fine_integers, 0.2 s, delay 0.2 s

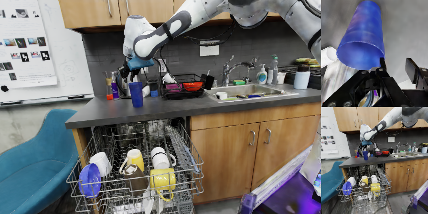R 808 278 181, 54 3 -84, -14 99 -5, 36. Camera -67 573 306, 83 -47 -32, -51 -86 -7
80782,27822,18142,-2026,25629,-130,3562

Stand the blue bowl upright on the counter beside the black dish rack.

69606,33882,16781,-4092,26386,2529,3472
